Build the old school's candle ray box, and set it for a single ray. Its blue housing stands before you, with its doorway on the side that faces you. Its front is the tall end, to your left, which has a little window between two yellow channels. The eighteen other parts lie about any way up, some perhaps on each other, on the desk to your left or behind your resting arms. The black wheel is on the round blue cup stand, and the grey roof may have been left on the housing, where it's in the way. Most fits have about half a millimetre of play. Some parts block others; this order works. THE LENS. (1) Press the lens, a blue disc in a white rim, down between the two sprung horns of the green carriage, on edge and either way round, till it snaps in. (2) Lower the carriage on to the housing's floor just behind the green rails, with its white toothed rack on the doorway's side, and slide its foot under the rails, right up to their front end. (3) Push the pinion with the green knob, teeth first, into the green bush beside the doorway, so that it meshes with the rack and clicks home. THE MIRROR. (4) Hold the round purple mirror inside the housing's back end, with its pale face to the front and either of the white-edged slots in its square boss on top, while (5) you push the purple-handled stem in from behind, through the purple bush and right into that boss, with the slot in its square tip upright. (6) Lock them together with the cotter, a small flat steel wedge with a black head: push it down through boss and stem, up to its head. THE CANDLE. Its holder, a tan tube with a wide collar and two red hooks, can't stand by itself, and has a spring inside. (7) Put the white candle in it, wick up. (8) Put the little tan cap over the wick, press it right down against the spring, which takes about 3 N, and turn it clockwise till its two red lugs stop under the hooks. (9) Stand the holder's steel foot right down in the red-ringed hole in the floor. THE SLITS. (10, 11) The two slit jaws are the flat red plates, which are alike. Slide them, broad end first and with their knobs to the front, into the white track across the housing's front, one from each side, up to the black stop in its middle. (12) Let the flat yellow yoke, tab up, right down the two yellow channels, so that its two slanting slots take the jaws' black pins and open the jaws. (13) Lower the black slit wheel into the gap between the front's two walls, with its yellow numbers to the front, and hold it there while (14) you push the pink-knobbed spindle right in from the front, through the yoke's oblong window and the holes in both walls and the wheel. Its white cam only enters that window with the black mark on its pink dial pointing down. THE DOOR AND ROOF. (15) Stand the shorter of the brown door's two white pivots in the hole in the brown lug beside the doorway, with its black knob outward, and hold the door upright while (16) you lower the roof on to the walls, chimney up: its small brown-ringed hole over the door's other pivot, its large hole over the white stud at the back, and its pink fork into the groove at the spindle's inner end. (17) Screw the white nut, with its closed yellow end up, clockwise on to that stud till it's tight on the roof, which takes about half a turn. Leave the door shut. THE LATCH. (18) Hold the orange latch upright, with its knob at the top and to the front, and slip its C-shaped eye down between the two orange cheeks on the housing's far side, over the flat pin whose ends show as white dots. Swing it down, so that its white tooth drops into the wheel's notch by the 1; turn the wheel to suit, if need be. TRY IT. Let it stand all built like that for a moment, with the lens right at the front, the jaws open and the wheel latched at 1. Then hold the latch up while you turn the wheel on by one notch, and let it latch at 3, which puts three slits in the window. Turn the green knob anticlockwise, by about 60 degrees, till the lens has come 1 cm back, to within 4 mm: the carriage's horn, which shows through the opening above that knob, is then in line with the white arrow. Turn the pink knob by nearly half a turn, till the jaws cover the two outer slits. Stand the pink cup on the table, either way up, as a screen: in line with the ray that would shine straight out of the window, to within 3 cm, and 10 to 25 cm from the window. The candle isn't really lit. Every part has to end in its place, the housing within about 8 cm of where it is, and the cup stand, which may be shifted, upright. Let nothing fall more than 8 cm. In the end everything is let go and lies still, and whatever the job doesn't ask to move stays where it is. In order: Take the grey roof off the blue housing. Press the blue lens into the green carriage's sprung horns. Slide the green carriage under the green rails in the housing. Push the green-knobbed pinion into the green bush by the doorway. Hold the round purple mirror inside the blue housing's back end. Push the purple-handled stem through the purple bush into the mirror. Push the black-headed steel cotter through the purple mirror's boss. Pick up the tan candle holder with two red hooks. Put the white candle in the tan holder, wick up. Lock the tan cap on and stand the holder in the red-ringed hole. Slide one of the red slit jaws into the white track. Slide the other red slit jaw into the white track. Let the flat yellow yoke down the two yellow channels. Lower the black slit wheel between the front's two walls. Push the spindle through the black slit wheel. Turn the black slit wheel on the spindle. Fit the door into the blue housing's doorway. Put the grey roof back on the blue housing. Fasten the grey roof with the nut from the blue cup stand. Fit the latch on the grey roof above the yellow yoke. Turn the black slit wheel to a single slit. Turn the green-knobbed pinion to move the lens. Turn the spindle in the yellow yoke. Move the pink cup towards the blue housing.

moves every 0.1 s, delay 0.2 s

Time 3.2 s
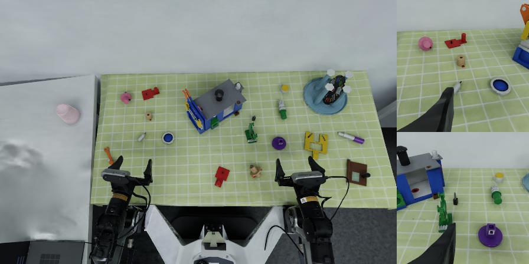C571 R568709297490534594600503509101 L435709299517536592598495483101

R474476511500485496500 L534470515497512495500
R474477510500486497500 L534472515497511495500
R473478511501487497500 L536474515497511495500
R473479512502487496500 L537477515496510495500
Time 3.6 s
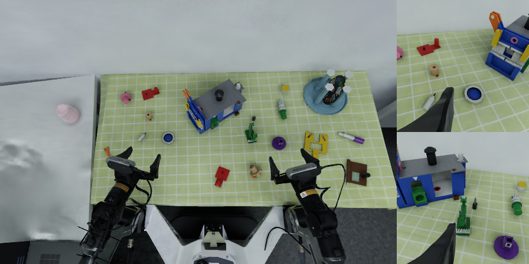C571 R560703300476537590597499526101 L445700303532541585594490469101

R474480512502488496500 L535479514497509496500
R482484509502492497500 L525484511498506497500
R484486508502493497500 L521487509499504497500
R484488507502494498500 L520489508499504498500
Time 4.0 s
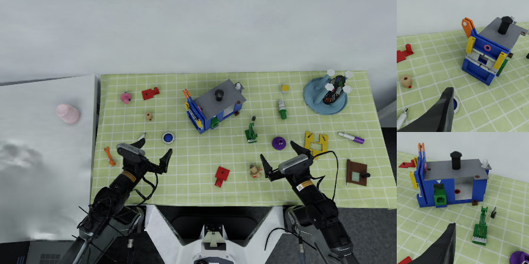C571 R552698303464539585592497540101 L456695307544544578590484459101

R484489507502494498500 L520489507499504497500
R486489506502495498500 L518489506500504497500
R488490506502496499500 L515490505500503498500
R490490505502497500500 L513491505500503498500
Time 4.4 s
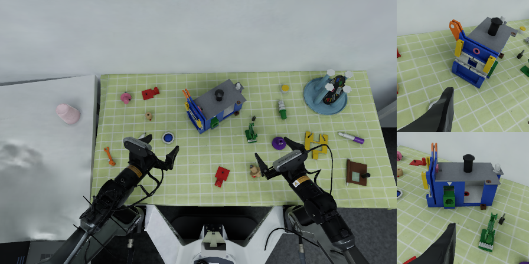C571 R547696304459540582588494547101 L462693309548546575588482455101

R491491505502497500500 L512491505500503498500
R491491505502497500500 L512492504500503498500
R491491505502497499500 L512492504500503498500
R492491505502497500500 L511493504501502498500
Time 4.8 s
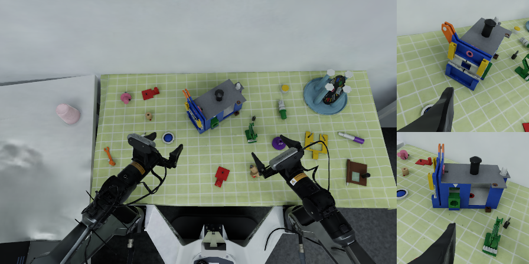C571 R544695305456541580586493550101 L465692310550547573586481453101

R495492504 L508493503
R497493504 L506494502
R498494503 L504493502
R498494503 L504493502
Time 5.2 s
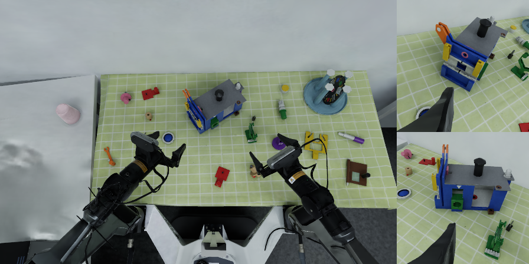C571 R542694305455541579585492553101 L468691310551547571585480452101

R499494504 L503494502
R500495504 L504494502
R500496503 L503495502
R500498501 L502496501
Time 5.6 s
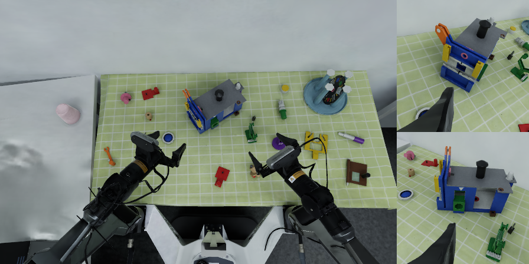C571 R541694306454540579584492553101 L468691310552547572585480451101

hold
hold
hold
hold
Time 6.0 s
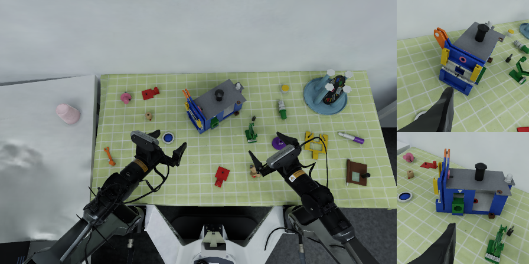C571 R541693306454539579584492553101 L468690311552546572585480451101

L508501512497503504500
L515501523494505509500
L520502531493509512484
L522505532492510512484
L523506532492512511493
L523508531493512510487
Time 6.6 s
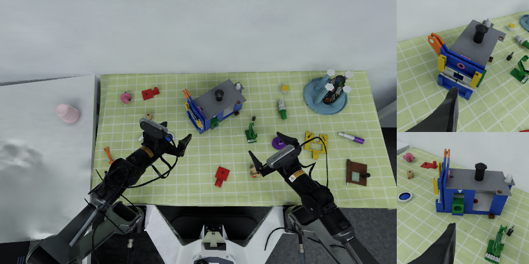C571 R541693306454539579584492553101 L474689319552553566583484447089

L522508532495512509487
L521509532495512509494
L513508520496508506500
L513508519496508507487
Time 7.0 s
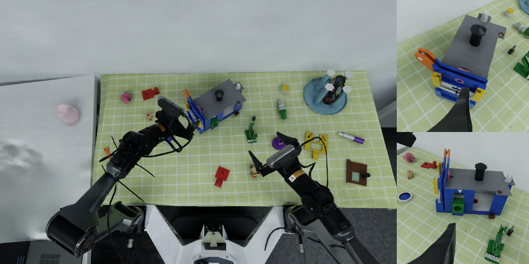C571 R541693306454539580584492553101 L483691331554563556577490437073

L515509523497509508487
L518510530497511509494
L519513531497511510500
L520514530497511509500
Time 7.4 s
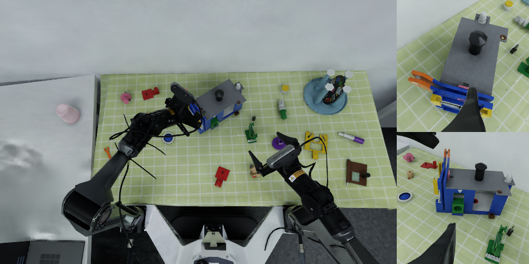C571 R541693306454539580584492553101 L490694340554569549572493431060

L519514526497511509500
L512510517497509507500
L509510512497507506500
L509510510498507505500
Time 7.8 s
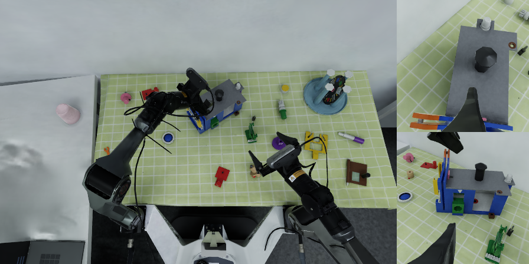C571 R541693306454539580584492553101 L497698352553574542564498423060

L508510509498506504500
L507509506498506504500
L506507504498505504500
L505506502498505503500
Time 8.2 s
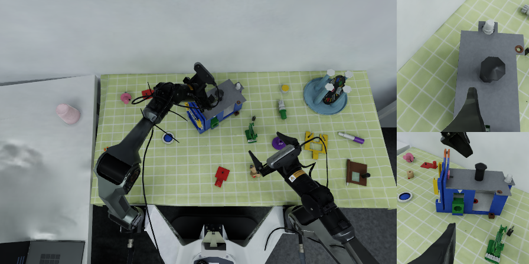C571 R541693306454539580584492553101 L501701357552577537560499420060

L504505501498504503500
L503505501498504503500
L504504501498504503500
L503504500498504502500
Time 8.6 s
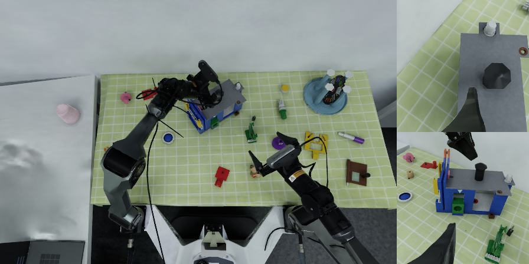C571 R541693306454539580584492553101 L503703359551578535557500418060

L501503498499503502500
L500502496499502502500
L499500496
L499499496
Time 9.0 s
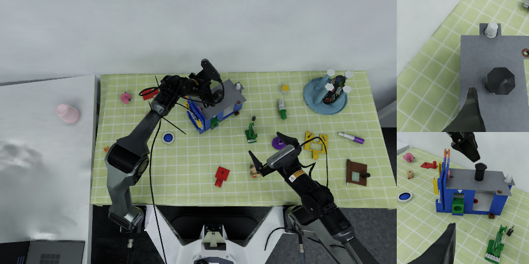C571 R541693306454539580584492553101 L504705361551579534555500416060

L499500495
L499500495
L499500496
L499499497
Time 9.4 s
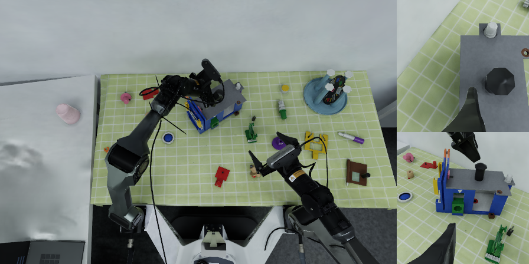C571 R541693306454539580584492553101 L504705361551580533554500416060

L499499499
hold
hold
hold
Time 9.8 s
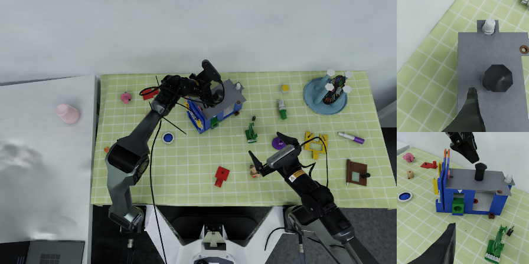C571 R541693306454539580584492553101 L504705360550580532554500416060

hold
L504505502498500502500
L508512505496500505500
L507513505496500505500
L507517504495499505500
L507518504496499505500
L507516504496499504500
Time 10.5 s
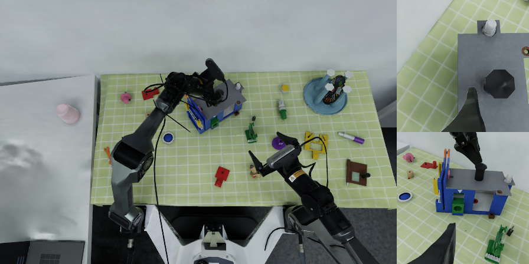C571 R541693306454539580584492553101 L506707361547583530553501415060

L506515504497499503500
L505513504
L505512504
L504511503
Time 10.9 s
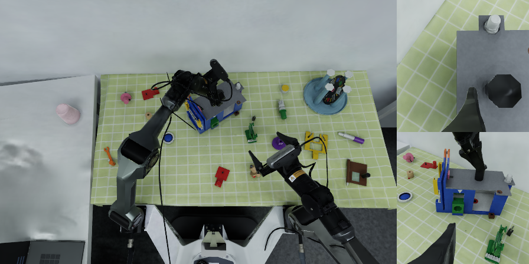C571 R541693306454539580584492553101 L508711362543586528553500415060

L504511503
L504511503
L504508504
L503506504
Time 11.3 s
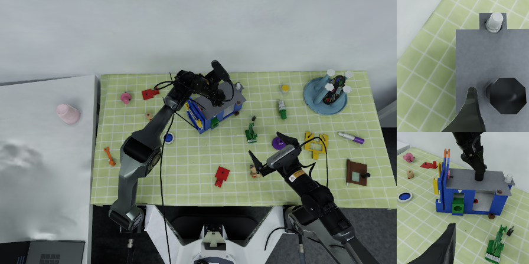C571 R541693306454539580584492553101 L509713363543586527553500415060

L503504504
L502503503
L502502503
L502503504
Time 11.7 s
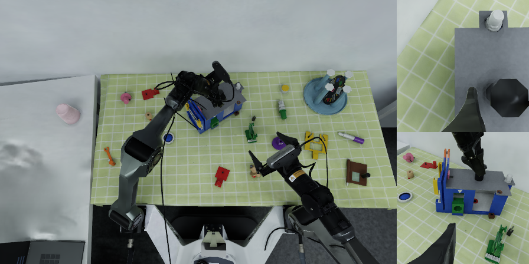C571 R541693306454539580584492553101 L509714363542587526553500415060

L502503503
L501502502
hold
hold
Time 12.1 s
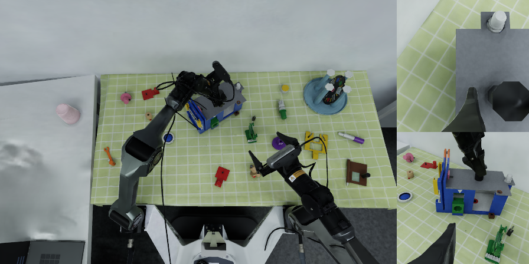C571 R541693306454539580584492553101 L509715363543586527554500416060

hold
hold
L500499500501500499462
L500499500501500499462
L500500499500500500478
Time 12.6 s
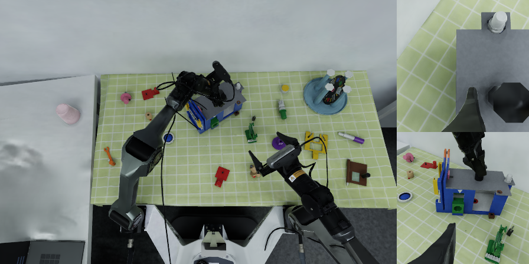C571 R541693306454539580584492553101 L510715363543586527554500416052

L499500499500501500489
L499500499500501500489
L499500499500501500489
L500500499
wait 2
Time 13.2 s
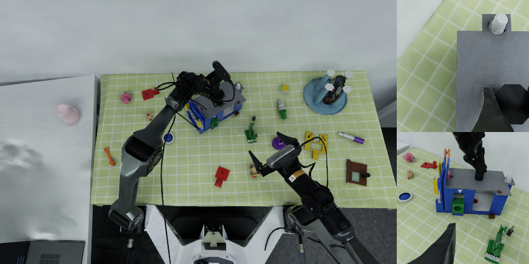C571 R541693306454539580584492553101 L510715364543586528554500416034

hold
L499491498
L499481498
L499472498
L499466499
L500460506503498498490
L502456513507496495490
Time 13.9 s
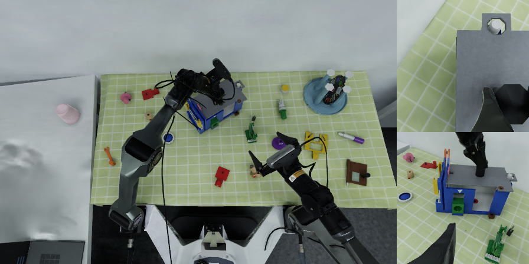C571 R541693306454539580584492553101 L510710363544586527553500415034

L492454502508498496490
L481454487507501498490
L474468474504503501490
L472481468502504502490
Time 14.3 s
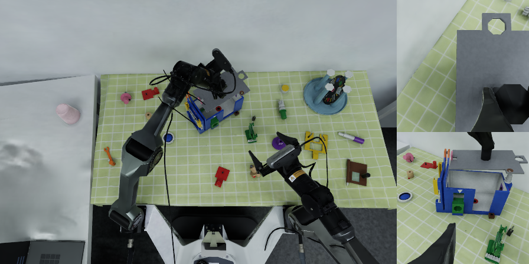C571 R541693306454539580584492553101 L510697364547582532553503415034

L475492466499504503490
L478500466498504502490
L480503467498504502490
L480505466499505501490
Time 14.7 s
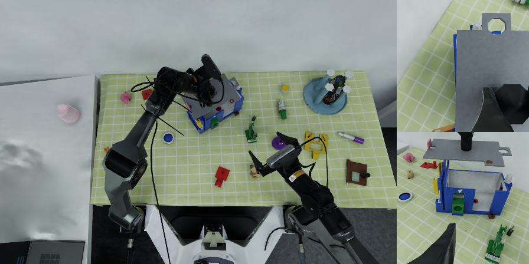C571 R541693306454539580584492553101 L500691353545584529548505412034

L488501479
L489503480500503499490
L489506477499503499490
L486510470498504500490
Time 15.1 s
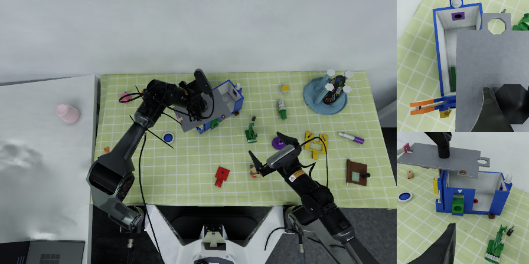C571 R541693306454539580584492553101 L494694341544586524543503410034

L491506479499503500490
L491507479499503499490
L489510476498503499490
L487515470497504499490
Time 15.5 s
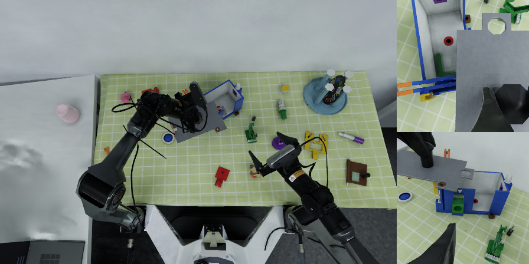C571 R541693306454539580584492553101 L489698332544588518538500407034

L492510480
L491511481499502499490
L489513479500502498490
L486518474500503498490
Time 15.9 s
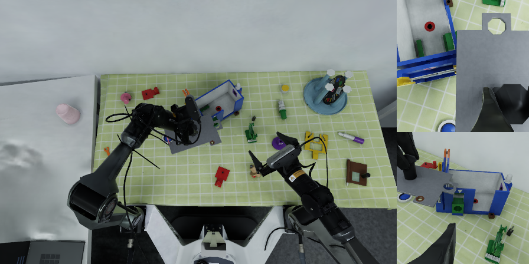C571 R541693306454539580584492553101 L485703322545588512533496406034

L490512482
L490514484501502498490
L487517482
L484522478501502498490
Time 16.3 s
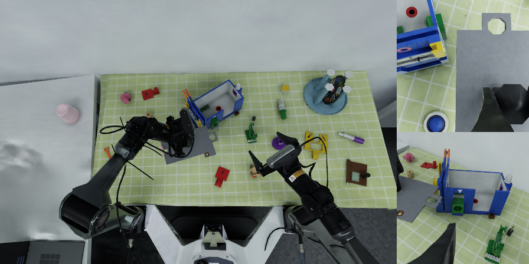C571 R541693306454539580584492553101 L480709314546588509530495405034

L489515485
L489517487502501499490
L487521486503500499490
L483527483504501499490
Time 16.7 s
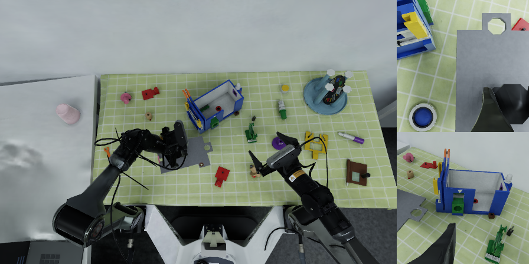C571 R541693306454539580584492553101 L475715306547588508527494404034

L488519488
L490521490
L492523492503499499490
L491526491
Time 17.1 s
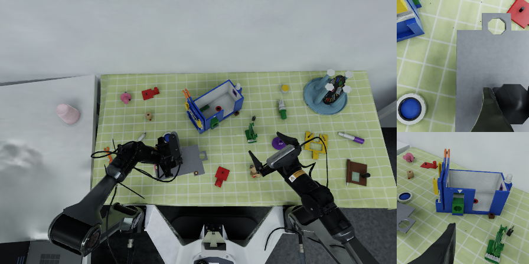C571 R541693306454539580584492553101 L470723300548587510525497403034

L494519494
L496516498
L497514500
L498515500500499500490
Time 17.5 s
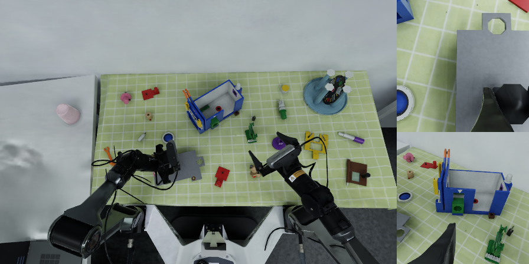C571 R541693306454539580584492553101 L467731297549587512525499403034

L498514500
L499512500
L499511500
L500510501
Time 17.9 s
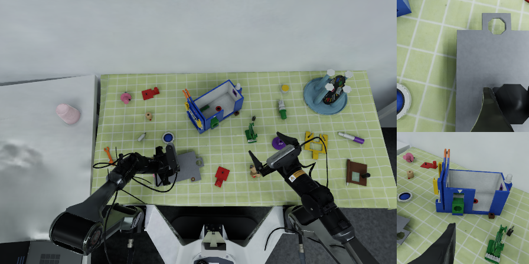C571 R541693306454539580584492553101 L466735296549586513525501403034

L500510501
L500510501
L500508500
L501506500
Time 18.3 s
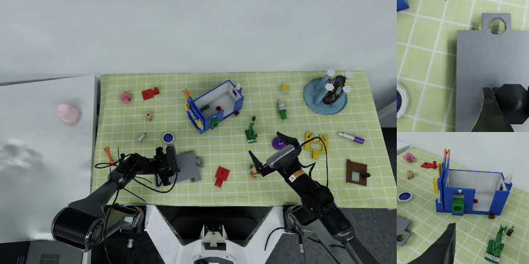C571 R541693306454539580584492553101 L466738297549586514525501403034

L501503500
L501503499
L501502499
L501502499
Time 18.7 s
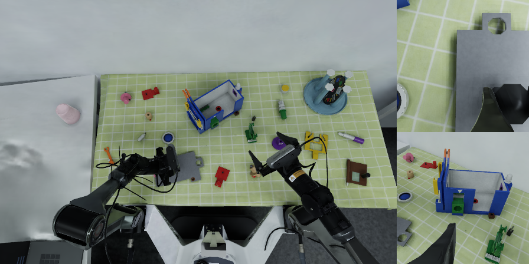C571 R541693306454539580584492553101 L466739297548586514526501403034

hold
hold
hold
hold
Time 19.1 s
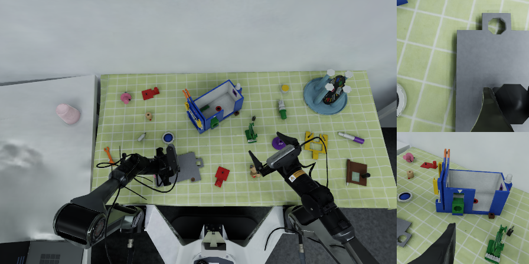C571 R541693306454539580584492553101 L466740297548587513526500403034

hold
L501501500500500500490
L501503500
L501504501
L500505500
L500505499
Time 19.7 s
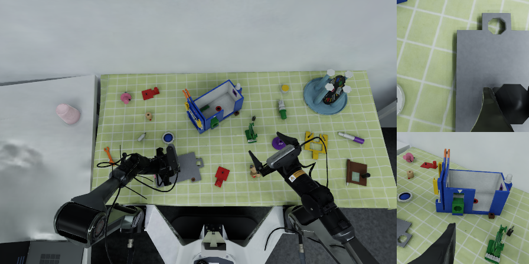C571 R541693306454539580584492553101 L466740297548586513527499404034

L500506499
L500505498
L500503498
L499503497
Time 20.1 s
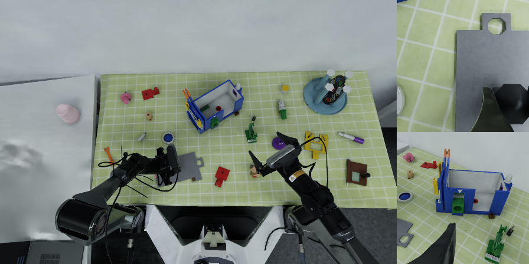C571 R541693306454539580584492553101 L466741297549586514528500404034

L499503497
L499503497
L499503497
L499503497
L499503498
L499503498
L499502497
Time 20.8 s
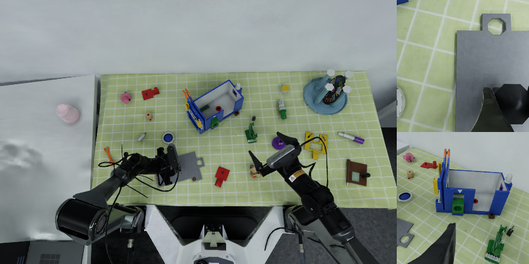C571 R541693306454539580584492553101 L466741297549586514527500404034

L499502497
L499502497
L499502498
L499501499
L499500499
L499500499500500500514
L499500500500500500512
L500499501500500500507
